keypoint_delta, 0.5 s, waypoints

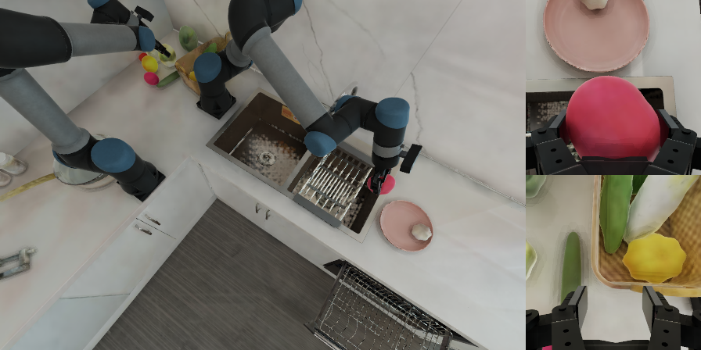R -442 750 946, 40 89 21, 71 -16 -68, 45. L 394 742 309, 25 92 -30, -60 -10 -79, 66. Camera 947, 0 91 41, 100 0 0

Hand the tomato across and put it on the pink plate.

R467586547465514473475514469 L576590424605472526544457474
